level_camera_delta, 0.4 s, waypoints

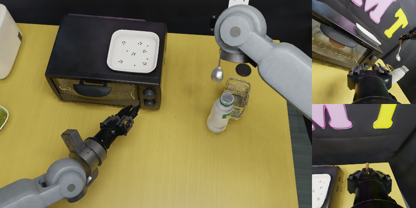R 191 682 593, 13 72 68, 99 -2 -17, 11. L -67 860 423, 51 29 81, 76 -59 -27, 32. Camera 995, 0 89 45, 100 0 0

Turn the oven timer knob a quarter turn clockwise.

R405463506497468500490 L515539493486484443518
